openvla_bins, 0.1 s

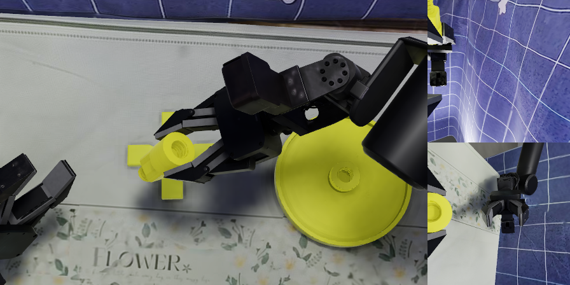R -46 13 682, -86 34 37, -24 -93 29, 41. L -190 32 661, 67 -71 -22, -43 -13 -89, 58. Camera 840, 0 -25 -97

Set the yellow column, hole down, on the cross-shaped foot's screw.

130 117 126 123 117 133 0 135 121 126 121 126 125 171
